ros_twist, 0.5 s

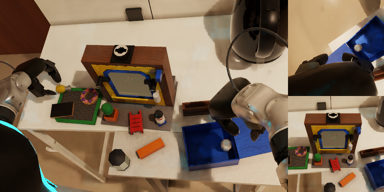R 252 -239 134, -38 -35 -86, 38 79 -49, 32, tips -30 63 127, -27 102 122, -56 44 54. L 364 290 42, -3 -30 -95, 98 16 -8, 36, tips 8 63 131, 4 105 135, 43 41 59. Camera 22 -196 708, 44 27 -86, 21 -96 -20

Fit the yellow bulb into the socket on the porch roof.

right_twist: {linear: {x: -0.003, y: -0.033, z: 0.050}, angular: {x: 0.46, y: -0.14, z: -0.43}}
right_gripper: {position: 0.031}
right_thumb: {thumb_x: 0.000, thumb_y: 0.000, thumb_z: 0.000}
right_index: {index_x: 0.000, index_y: 0.000, index_z: 0.000}
right_middle: {middle_x: 0.000, middle_y: 0.000, middle_z: 0.000}
left_twist: {linear: {x: 0.000, y: -0.001, z: 0.001}, angular: {x: 0.01, y: 0.00, z: 0.00}}
left_gripper: {position: 0.044}
left_thumb: {thumb_x: 0.000, thumb_y: 0.000, thumb_z: 0.000}
left_index: {index_x: 0.000, index_y: 0.000, index_z: 0.000}
left_middle: {middle_x: 0.000, middle_y: 0.000, middle_z: 0.000}
